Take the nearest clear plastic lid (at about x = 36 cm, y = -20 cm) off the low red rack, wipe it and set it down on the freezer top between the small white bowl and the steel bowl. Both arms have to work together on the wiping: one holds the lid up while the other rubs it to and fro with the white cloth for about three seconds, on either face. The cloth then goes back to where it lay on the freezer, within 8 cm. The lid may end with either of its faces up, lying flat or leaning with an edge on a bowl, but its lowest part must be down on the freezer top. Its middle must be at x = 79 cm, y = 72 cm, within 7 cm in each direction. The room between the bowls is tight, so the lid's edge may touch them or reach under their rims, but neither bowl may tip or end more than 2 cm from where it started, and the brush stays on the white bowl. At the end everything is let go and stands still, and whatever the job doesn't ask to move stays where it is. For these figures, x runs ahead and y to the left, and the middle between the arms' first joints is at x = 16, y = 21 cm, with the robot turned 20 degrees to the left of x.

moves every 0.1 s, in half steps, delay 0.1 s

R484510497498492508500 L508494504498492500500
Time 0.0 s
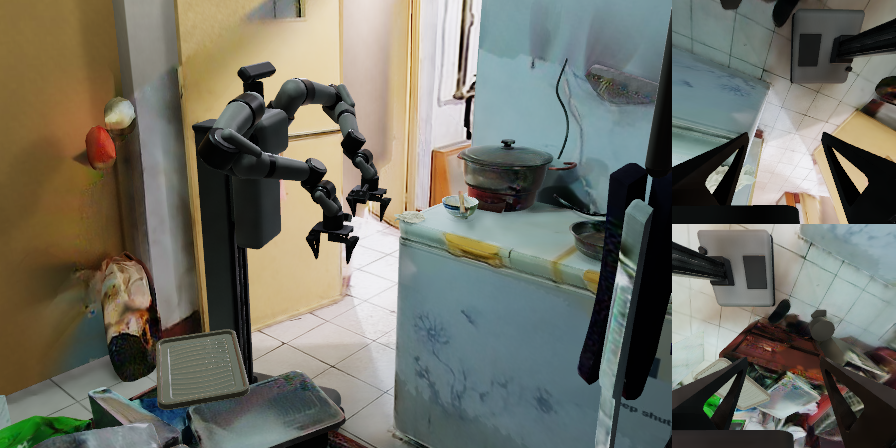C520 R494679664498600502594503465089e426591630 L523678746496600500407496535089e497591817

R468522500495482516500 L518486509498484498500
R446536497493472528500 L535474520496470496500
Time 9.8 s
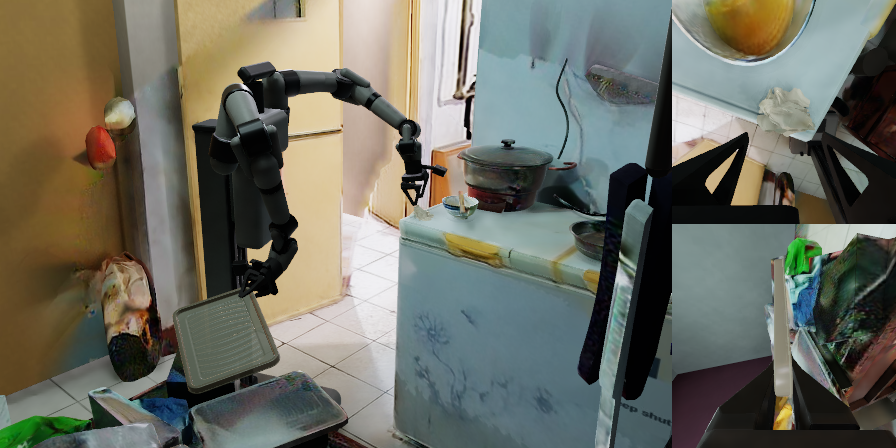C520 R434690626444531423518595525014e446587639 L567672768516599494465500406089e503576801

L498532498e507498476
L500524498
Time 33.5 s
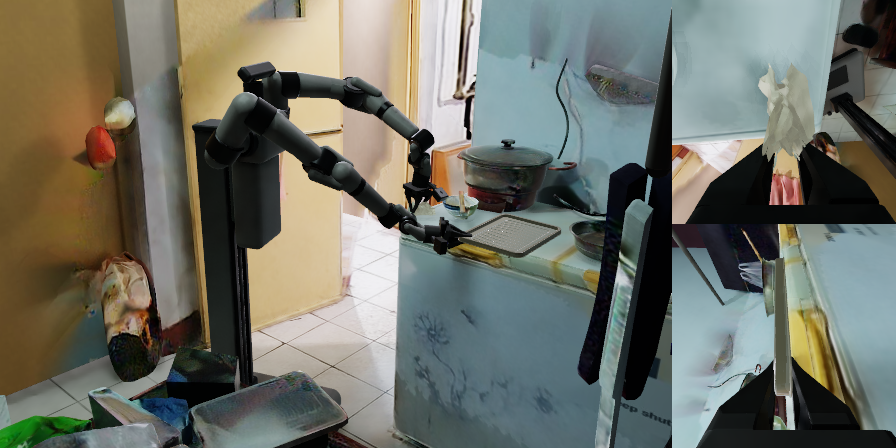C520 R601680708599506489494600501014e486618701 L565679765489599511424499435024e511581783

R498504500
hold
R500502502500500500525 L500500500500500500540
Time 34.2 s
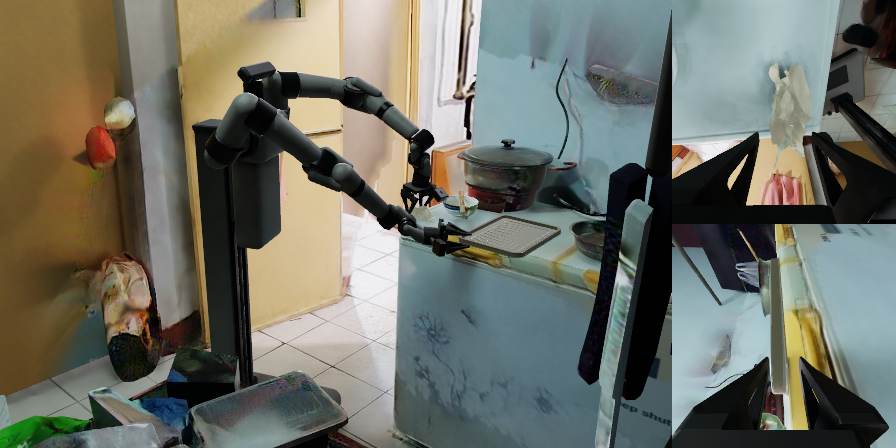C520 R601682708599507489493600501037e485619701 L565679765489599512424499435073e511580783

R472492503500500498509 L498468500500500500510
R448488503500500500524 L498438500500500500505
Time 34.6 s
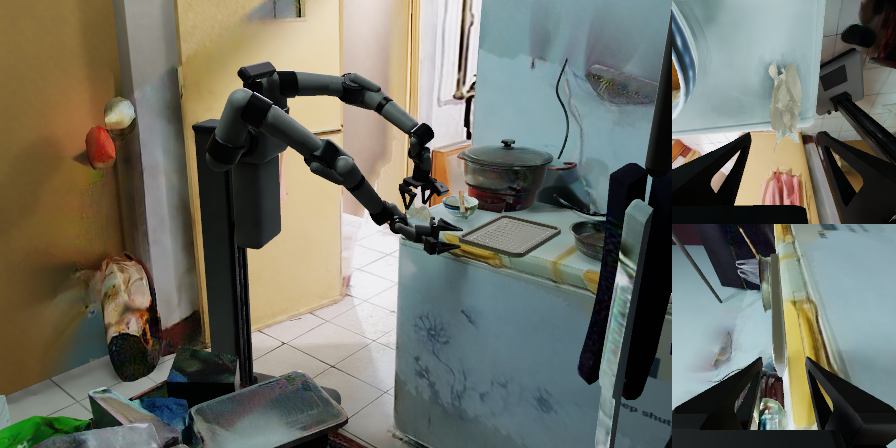C520 R590681712599508491492600502062e487609694 L565669765489599512424500435085e509575783

R428478494498502498519 L496408508
R444482495498502498519 L494428506
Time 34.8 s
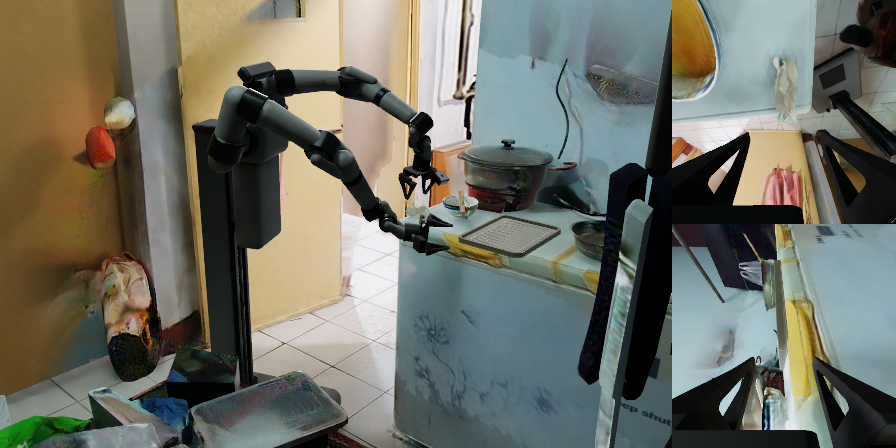C520 R583679712599508490492600502079e487603691 L565660765490599512424500436088e507570784

R460486494498502498510 L494448504
R482490493498502498506 L494476504
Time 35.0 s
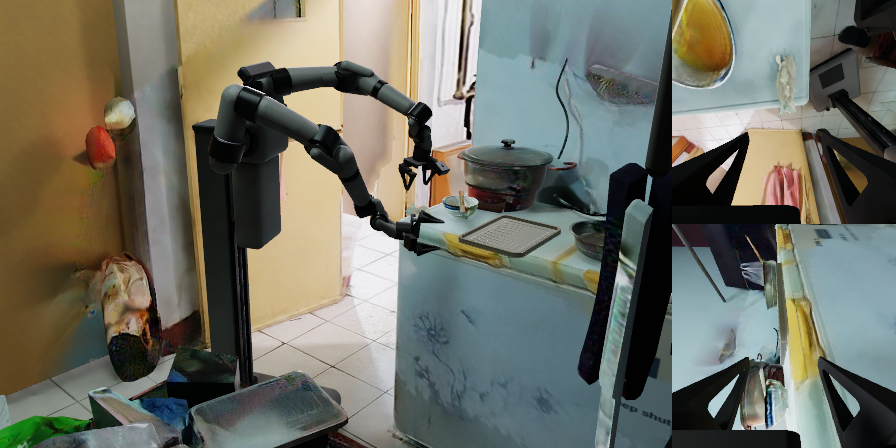C520 R578678712599507490493600501088e487600689 L565655765490599512424500436088e505567784

R494494494 L494492504
R500496496 L494500502
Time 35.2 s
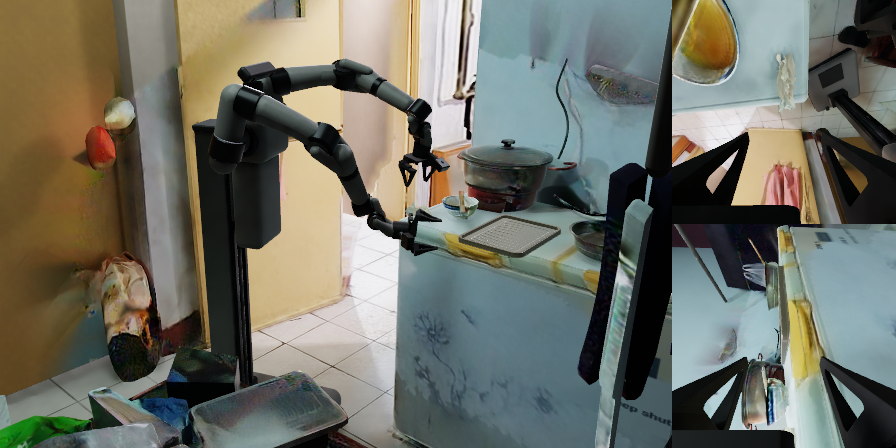C520 R577678712599507490493600501089e487599689 L565654765490599512423500436088e504566784

R500496496 L494500502
L494500502
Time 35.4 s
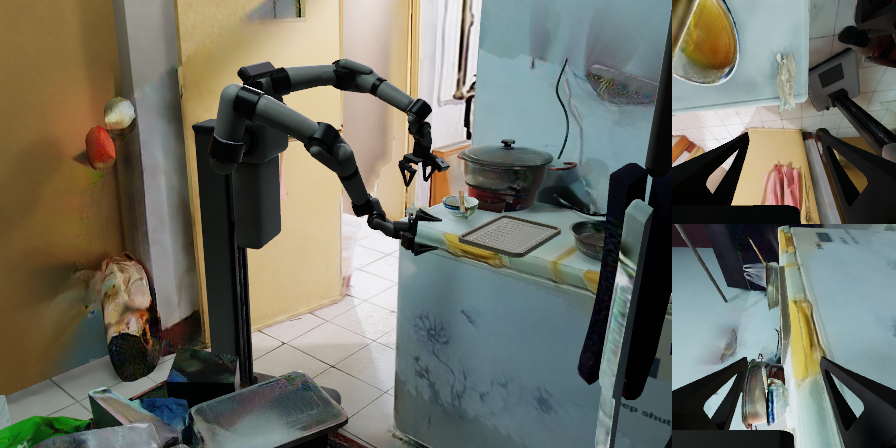C520 R578678712599507490493600501089e487599689 L565654765490599512424500436088e504566784

L494500502
L496500502
hold
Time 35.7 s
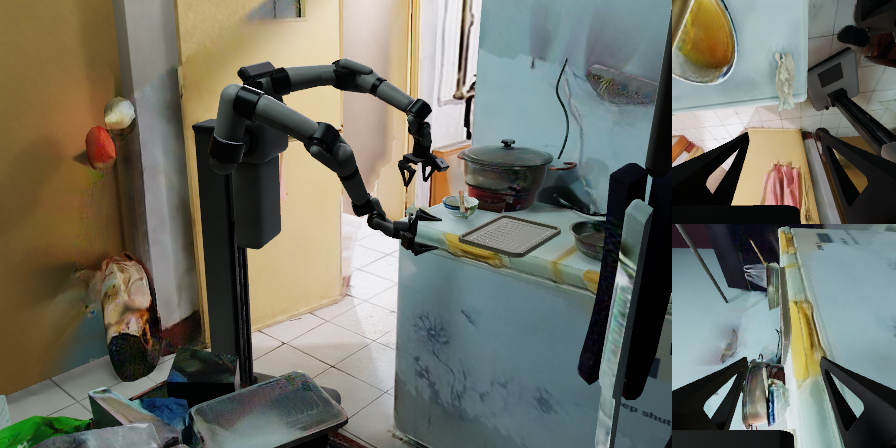C520 R577678711599507490493600501089e487599689 L564654766490599512424500435088e504566784

hold
hold
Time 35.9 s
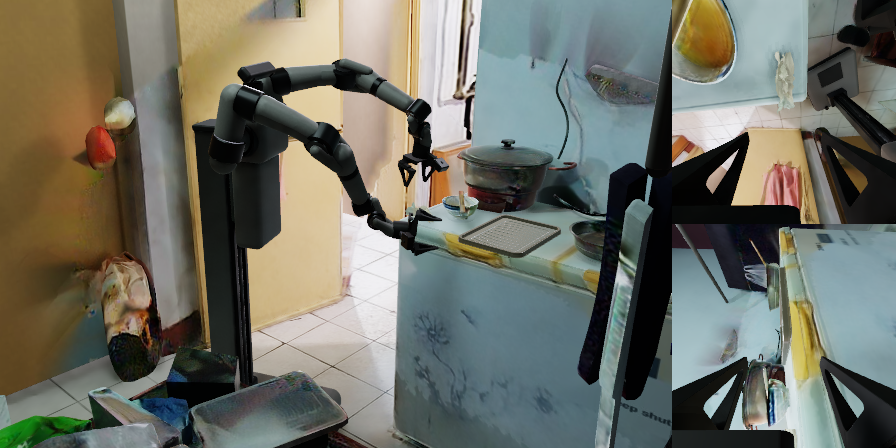C520 R578678711599507489493600501089e487599689 L564654766490599512424500435088e504566784

hold
hold
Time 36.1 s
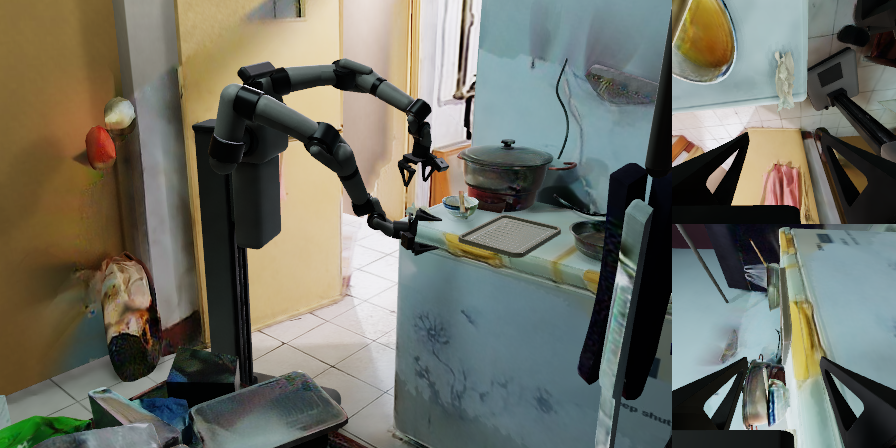C520 R578678711599507489493600501089e487599689 L564654766489599512424500435088e504566784

hold
hold
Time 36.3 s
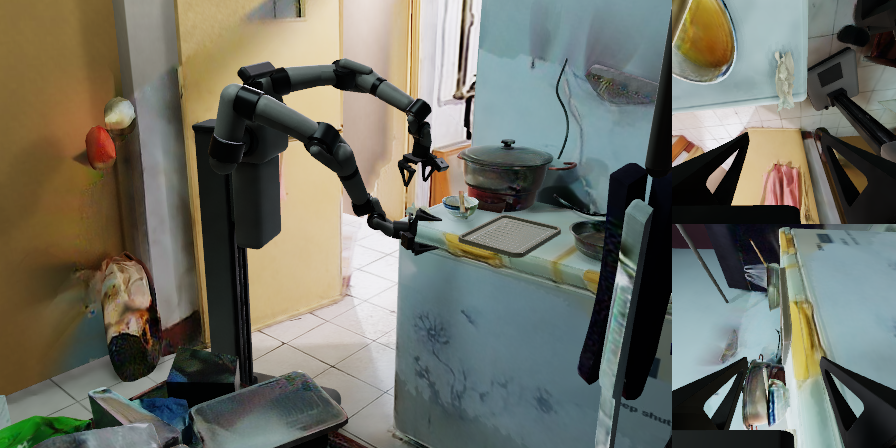C520 R577678711599507489493600501089e487599689 L564654766489599512424500435088e504566784

hold
hold
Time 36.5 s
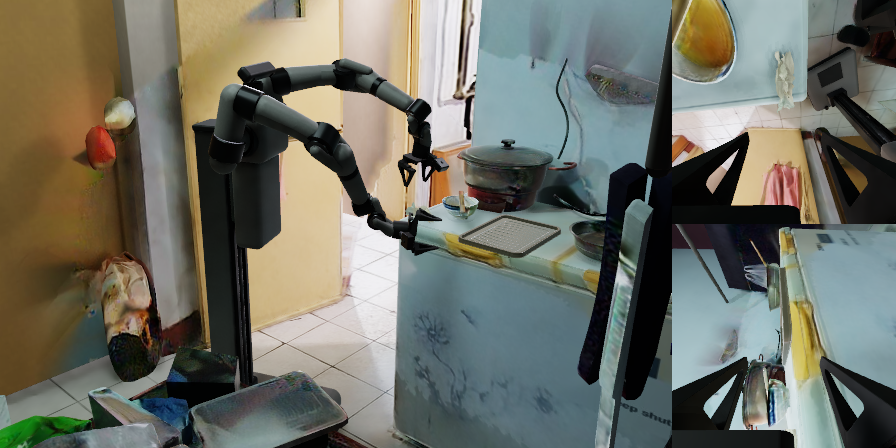C520 R577678711599507489493600501089e487599689 L564654766489599512424500435088e504566784

hold
hold
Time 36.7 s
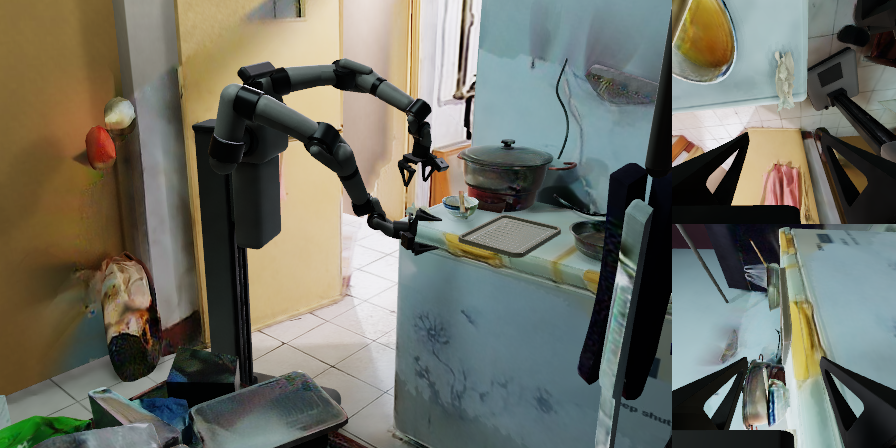C520 R577678711599507489493600501089e487599689 L564654766489599512424500435088e504566784

hold
hold
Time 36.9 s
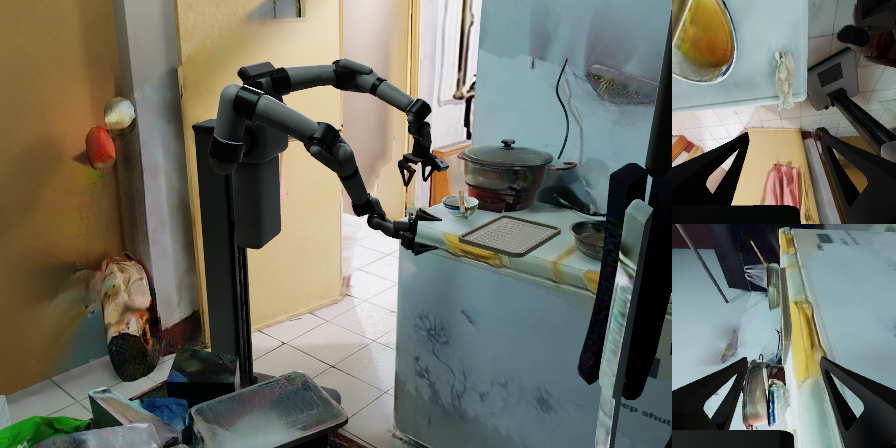C520 R577678711599507489493600501089e487599689 L564654766489599512424500435088e504566784

done
